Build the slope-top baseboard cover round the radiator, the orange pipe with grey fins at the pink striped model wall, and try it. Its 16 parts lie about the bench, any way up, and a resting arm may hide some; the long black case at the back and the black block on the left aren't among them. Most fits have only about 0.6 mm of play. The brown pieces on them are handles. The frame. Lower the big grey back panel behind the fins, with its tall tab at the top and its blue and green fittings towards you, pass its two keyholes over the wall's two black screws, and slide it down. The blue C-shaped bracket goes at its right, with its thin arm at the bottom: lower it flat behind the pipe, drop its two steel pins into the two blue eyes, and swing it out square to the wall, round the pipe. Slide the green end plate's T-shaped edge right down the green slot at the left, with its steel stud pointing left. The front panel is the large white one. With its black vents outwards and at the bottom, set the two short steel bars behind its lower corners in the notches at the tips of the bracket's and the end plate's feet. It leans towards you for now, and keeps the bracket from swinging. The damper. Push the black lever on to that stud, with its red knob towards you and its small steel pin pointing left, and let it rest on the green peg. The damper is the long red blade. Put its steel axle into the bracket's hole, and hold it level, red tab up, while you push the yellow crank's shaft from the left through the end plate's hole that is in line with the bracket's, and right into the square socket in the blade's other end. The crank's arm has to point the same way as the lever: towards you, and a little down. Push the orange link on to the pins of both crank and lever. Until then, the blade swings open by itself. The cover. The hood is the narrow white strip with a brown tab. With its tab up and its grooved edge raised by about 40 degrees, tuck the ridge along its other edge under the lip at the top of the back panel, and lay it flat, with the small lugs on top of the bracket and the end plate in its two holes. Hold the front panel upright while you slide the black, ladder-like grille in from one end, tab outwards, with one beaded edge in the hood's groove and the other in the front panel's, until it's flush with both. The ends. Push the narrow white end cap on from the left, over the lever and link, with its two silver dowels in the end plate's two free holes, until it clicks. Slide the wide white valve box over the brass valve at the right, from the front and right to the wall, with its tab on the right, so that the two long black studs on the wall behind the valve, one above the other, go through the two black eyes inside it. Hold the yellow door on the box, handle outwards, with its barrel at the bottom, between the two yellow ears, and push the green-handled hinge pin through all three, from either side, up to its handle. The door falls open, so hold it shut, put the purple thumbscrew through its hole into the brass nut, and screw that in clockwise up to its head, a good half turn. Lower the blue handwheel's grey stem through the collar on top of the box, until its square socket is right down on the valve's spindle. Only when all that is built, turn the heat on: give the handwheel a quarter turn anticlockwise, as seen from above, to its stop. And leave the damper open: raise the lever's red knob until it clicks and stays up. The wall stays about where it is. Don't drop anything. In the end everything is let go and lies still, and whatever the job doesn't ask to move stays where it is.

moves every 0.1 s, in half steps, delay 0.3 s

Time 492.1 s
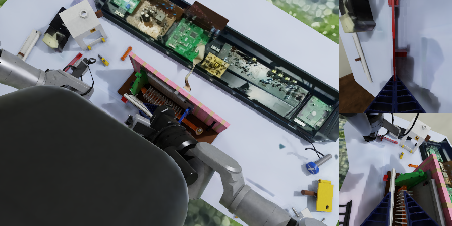C580 R479709293443555562550464578024e561637206 L400742325454575547556566449003e396637306

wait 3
R535464487514498507508 L500472500
R571428473527498516508 L500444500
R595426488519498511500 L537426490498504475499
R597428513510496505500 L574424474492506448498
R602432543509494499500 L594428465487506444498
R599444550506494498500 L602432467487506447498
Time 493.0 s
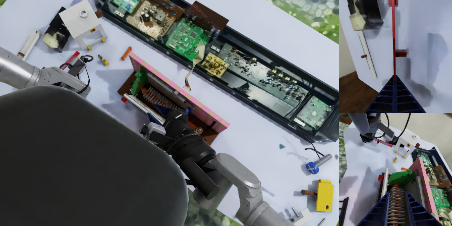C580 R491699290439543566552459575031e567630199 L402733324460579547560561448003e391630308

R603452559502492496500 L610438478489506450498e460446497
R604458564499490496500 L608442482489504457498e472460497
R605460573497486495500 L613446486489504462498
R605464573494484494500 L615448490490504463498
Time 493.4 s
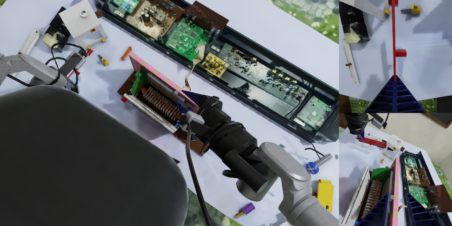C580 R511686299435539565549456575031e575614205 L423720317496592539576528441003e381616311

R564480547498492494500 L615452494490504463498
R525496517 L617454496490502466498
R498504497 L616456499492502469498
L620456498492504469498e520520506
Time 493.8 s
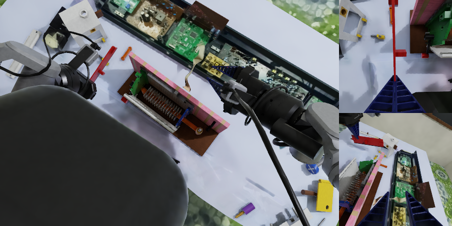C580 R530678312431542559541457580031e577603217 L446710313523592530578501438003e379611312

L619460499489504472498e525526505
L616462503490502473498
L619462506493502474498
L619464504491502475498
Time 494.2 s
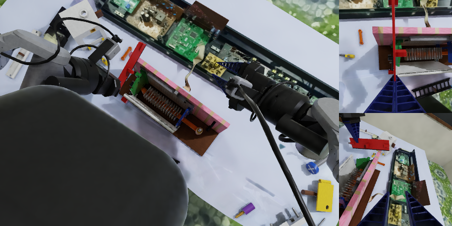C580 R530678312431543558541457580031e577602218 L470701310543588521575478437003e384613314

L618464505492502477498
L619464506492502477498
L619466506490504478498
L620468508491502479498e565538501
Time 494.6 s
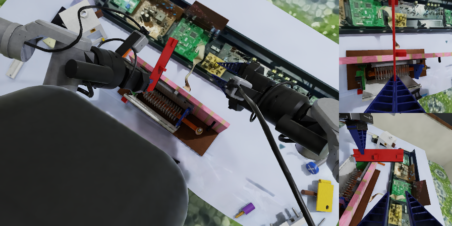C580 R530679312431543558541457580031e577602218 L495694309559580514568460439003e393619316

L571480511497500488498e537528495
L520492509
L498502508
L499500506
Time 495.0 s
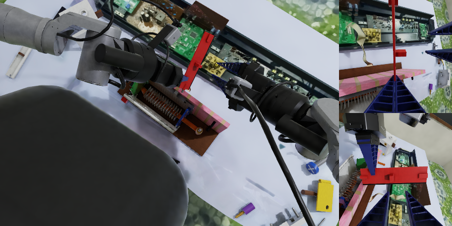C580 R530679312431543558541457580031e577602218 L516688309570571507560447440003e403625318

L499498506
L502498506
L502498506
L501498504
L501498504
L501498504
L501498504
L501498504
L501498504
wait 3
R484508508
R468516516501500497500
R466514517
R476508518
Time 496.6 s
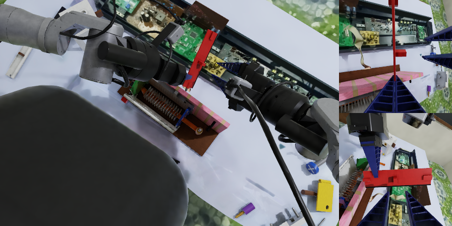C580 R529680312431543558541457580031e576603219 L516688310570571508560447440003e404626317

R484508515
R488510518
R494506513
R497502509
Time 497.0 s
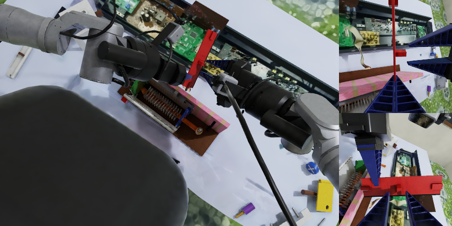C580 R522682315431543558540457581031e575605222 L516688310570571508560447440003e404626317

R502500506502500499469
R502498503502500499469
R505498504500500500483
R502500499500500500493
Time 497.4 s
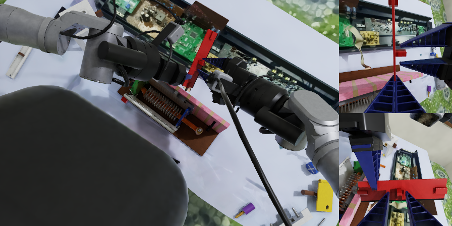C580 R520684317431543558540456580017e574606224 L516688310570571508560447440003e404626317

R502500499500500500493
R502500499500500500493
hold
hold
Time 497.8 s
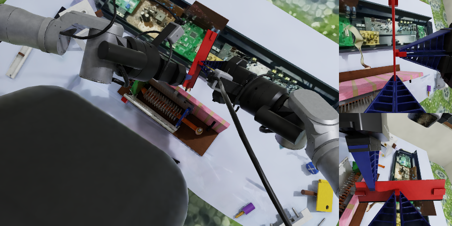C580 R521683318431543558541456580008e574607224 L516688310570571508560447440003e404625317

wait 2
L500500500500500500514
L500500500500500500513
L499500498498500501510
L501502497
hold
L499502496
L500500493
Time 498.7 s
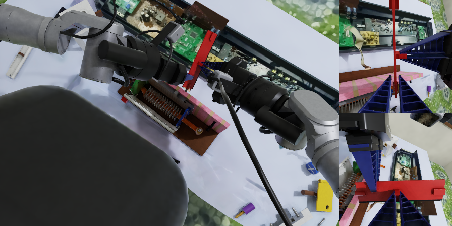C580 R521683317431543558540456580008e574607224 L516688310569571508561447440015e404625318

L500500493
L500500493
L500500493
L501500494
L499502496
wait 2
L480480494
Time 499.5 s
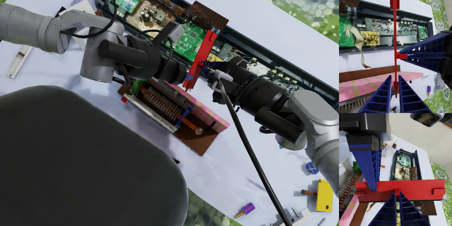C580 R521683317431543558540456580008e574607224 L516688310569572508561447441015e403624318

L460460493
L447458503497486507500
L442468509493474514500
L427486524490458521518
L414500540487442528518
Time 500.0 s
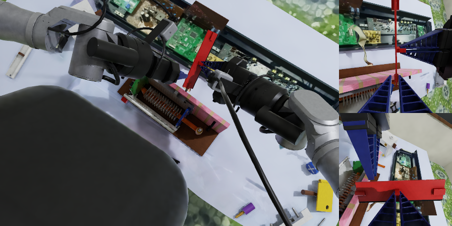C580 R521683317431543558540456580008e574607224 L509683310567574510565448444015e399621318

L401514545486438530510
L397520550490438528500e489512490
L393536553492440529500e487522484
L396548546491442527500
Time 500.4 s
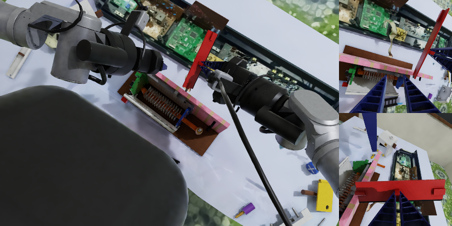C580 R521683317431543558540456580008e574607224 L490683318545586524589460479033e396619318

L401564545493442526500
L405576545497444525500
L414592537497450525500
L420600531497452525500
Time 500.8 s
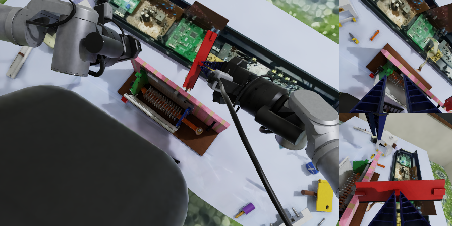C580 R521683317431543558540456580008e574607224 L469692328513594533595479523033e395623316

L431610526501454523500
L440616522503458522500
L449620521500470519500
L454620528502480513500
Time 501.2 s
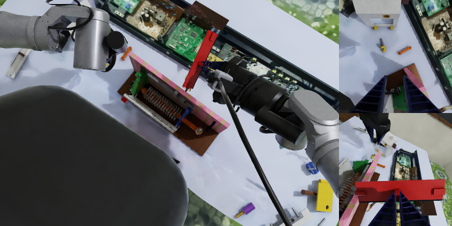C580 R521683317431543558540456580008e574607224 L453712336485593533583494555033e399631312

L469570515500490507500
L484522501
hold
hold
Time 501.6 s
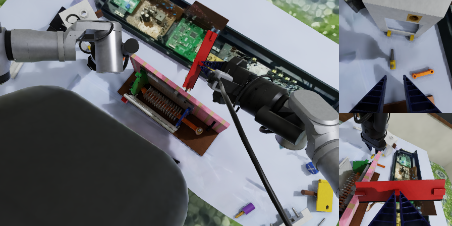C580 R521683317431543558540456580008e574607224 L445733340472591530574501568033e406638308

hold
L497516507
L493532512502500499500
L486534511
L485532507
L488526508
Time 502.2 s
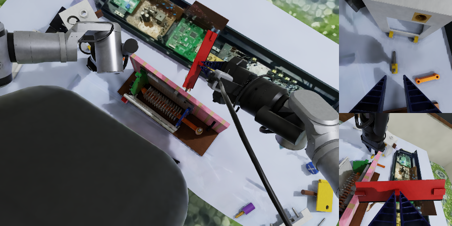C580 R521683317431543558540456580008e574607224 L445736342473591530574500568033e407640307

L492520505
L495512503
L496508501
L498504501501502502468
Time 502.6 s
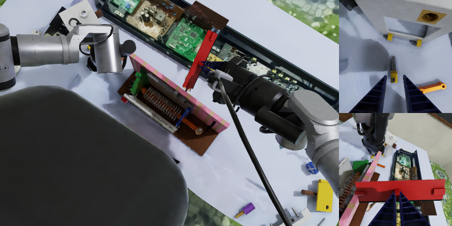C580 R521683317431543558540456580008e574607224 L443741343472591530573500568033e408641306

L498502501501502502468
L499502498500500500481
L497500499500500500493
L497500499500500500493
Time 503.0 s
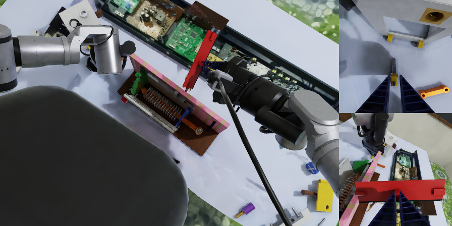C580 R521683317431543558540456580008e574607224 L442742343472591531574500567009e408641306

L498500501500500500493
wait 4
L500472500
L500446500
L496456493500526512493
L489478486502550525493
L482492476502560529493
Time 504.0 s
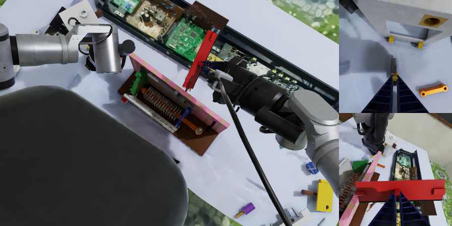C580 R521683317431543558540456580008e574607224 L442737343472591530574500567008e407640307

L480496477502562529493
L475498473501560531493e486506490
L474496471501560531493e482506488
L471498466501560531493
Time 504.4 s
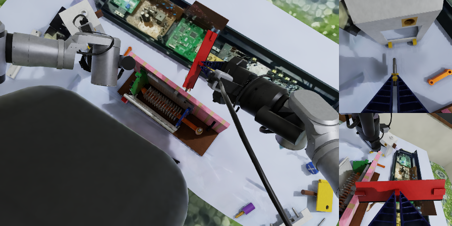C580 R521683317431543558540456580008e574607224 L438734340470584544593516533008e404638308

L470498465502562529493
L470500465501562531493
L469500463502560532493
L471500466504560531493
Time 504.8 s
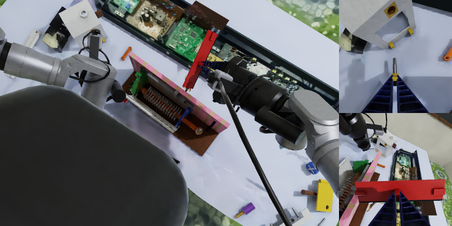C580 R521683317431543558540456580008e574607224 L433733335475577559592537490008e401639306

L471500466501562531493
L470500469501560531493e470496491
L473500470501560531493e467496486
L470530465500540522493
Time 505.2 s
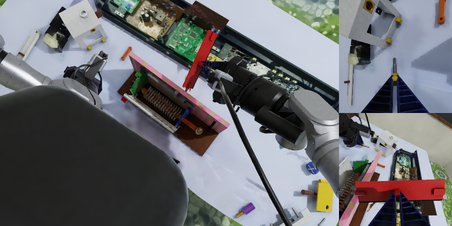C580 R521683317431543558540456580008e574607224 L427733329488571569568557453009e398638305

L467556464500520512493
L480538480501508504493
L488510493e487504487
Le488500493
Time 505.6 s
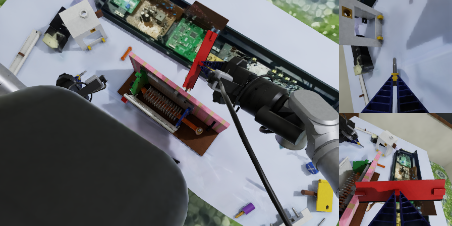C580 R521683317431543558540456580008e574607224 L422738323499570572541566437009e394639302

hold
hold
hold
L500504500
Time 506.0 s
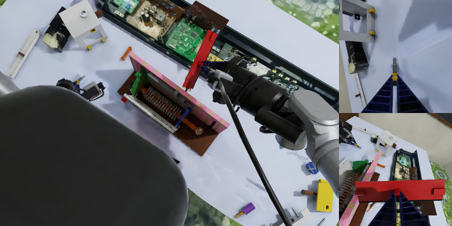C580 R521683317431543558540456580008e574607224 L421740322499570572540566437009e393641300

L500508500
L502506499
L502508499498500501493
L500510500e491504489
L501508502e489504486
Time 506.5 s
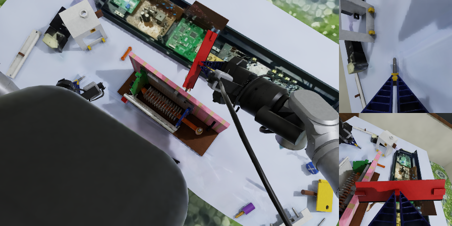C580 R521683317431543558540456580008e574607224 L421741322499570572540566437009e393641299

L499506498
hold
L502504499
L502504499
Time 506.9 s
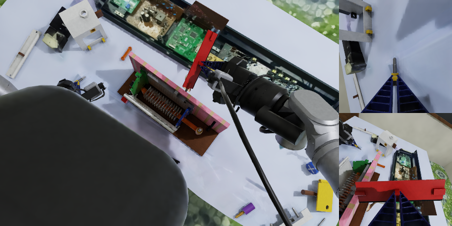C580 R521683317431543558540456580008e574607224 L420742322498570571539566436009e392642298

L502504499
L502504499
L502504499
L502504499
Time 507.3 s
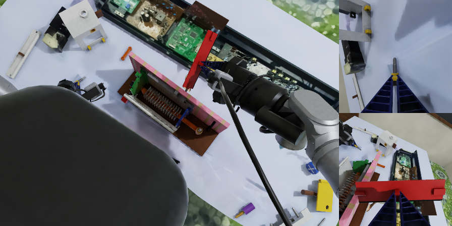C580 R521683317431543558540456580008e574607224 L421743322498570571539566436009e392642297

L502504499
hold
L500500500
hold
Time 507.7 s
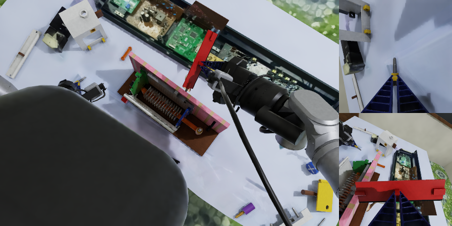C580 R521683317431543558540456580008e574607224 L421744322498570572539566436009e393643297

hold
hold
hold
L502500499500500500514
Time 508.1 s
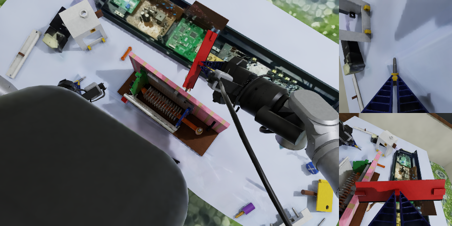C580 R521683317431543558540456580008e574607224 L420744322498570571539566436008e393643297

L500500500500500500513
L500500500500500500510
hold
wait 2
L502482482
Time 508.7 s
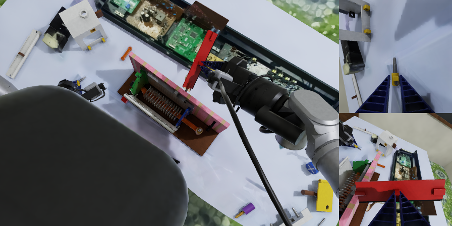C580 R521683317431543558540456580008e574607224 L420744322498570571539566436020e392642297

L501466466
L496476472501500473500
L488490489504498447500
L470498494496502446500
L470498494490506447500e430454484
L465496497477508453500e433438496
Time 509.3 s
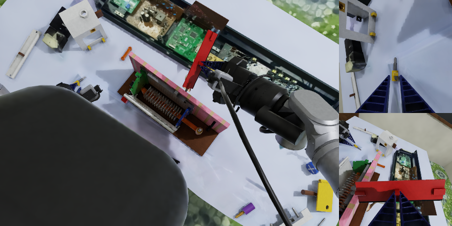C580 R521683317431543558540456580008e574607224 L421738319512567573554558438020e386638296

L466498496467510457500
L467494505458510472500
L465498497446512487500
L483494504470508494500
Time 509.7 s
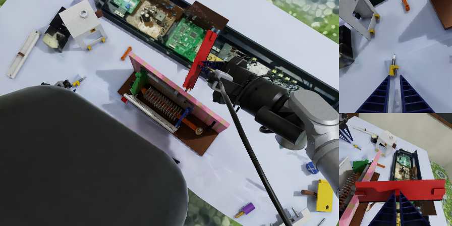C580 R521683317431543558540456580008e574607224 L417737317543567561567522429020e374627297

L492498503494504502500e492488498
L499502496e493500493
hold
hold
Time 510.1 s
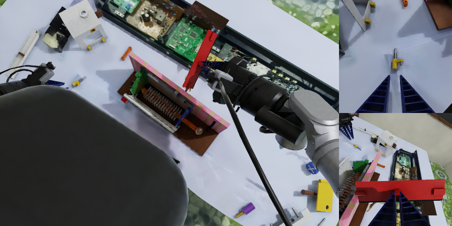C580 R521683317431543558540456580008e574607224 L413737317549577541563500423020e371616302

hold
L507514507
L514528515501500497500
L518530520
L512526518
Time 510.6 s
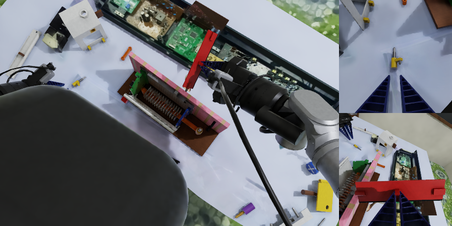C580 R521683317431543558540456580008e574607224 L413738317549577541563501422020e371618301

L513520516
L512516511
L507510507
L505506504
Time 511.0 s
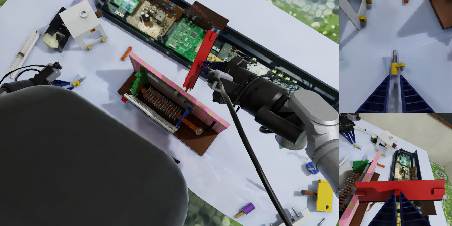C580 R521683317431543558540456580008e574607224 L416743320550576541563500423020e373622301

L502504503499500498480
L501502502499500498480
L500502500500500500488
L500502500500500500488
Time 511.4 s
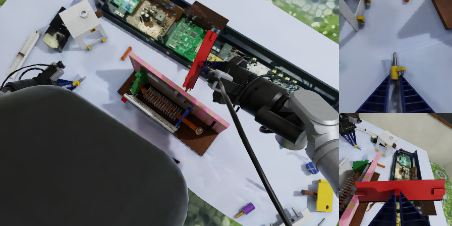C580 R521683317431543558540456580008e574607224 L417745321551576541563499423014e374624301

L500500500500500500488
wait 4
R481510489499478477493 L499474498
R461520477499456455493 L499448498
R445518474499448451493 L527450504519520497490
R448524472496448450493 L555464507538540497490
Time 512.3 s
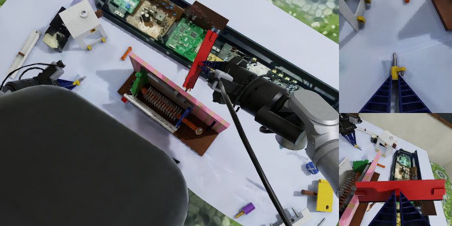C580 R521685316431548554533454583008e572603227 L417743321550576541563499423013e374623301

R450524471498448449493 L557476503544544498490
R453524471498448449493e438440574 L554480506546546497490
R454524470498448449493e438460562 L554482506546546497490
R451522472499446451493 L553480508547546496490
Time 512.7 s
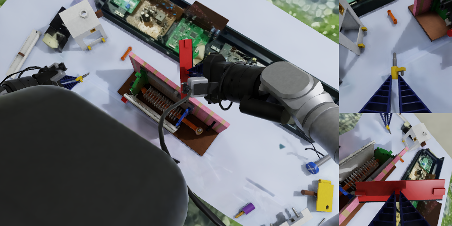C580 R510689311438573529483452586008e565590242 L426734323562565544544518412013e374622302

R448520472497446452493 L556480509547548496490
R453522471496448450493 L554482510547548498490
R453548471498466468493 L555480512547546498490e521528496
R451576472498484487493 L554480510547546496490e527528497
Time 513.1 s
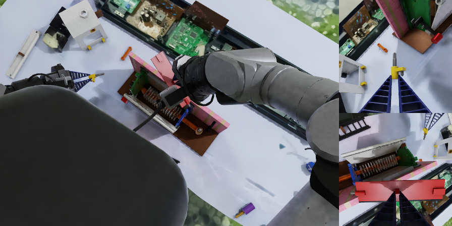C580 R501694306463593508437469571008e550583255 L438730324579548538513548413013e378628300

R472554480 L554480513547546496490
R488520489498500501491 L555480512548548497490
R497506492500500500493e523526492 L555480512548548497490
R499504496500500500493e528530489 L554482510548548497490
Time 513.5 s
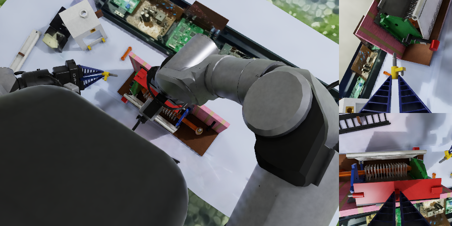C580 R493704302477597503422480560008e539585262 L450725325591535522487575435013e384634301

R494502494498502504493 L532490508528526499490
R498502497 L507498507507506500490
R502502499
hold
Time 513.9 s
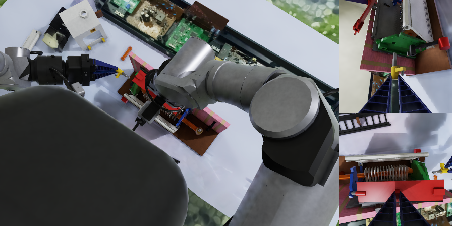C580 R492705301477597503423480560008e541589262 L461721327596529504475590465013e392637303

L499500496
hold
hold
hold
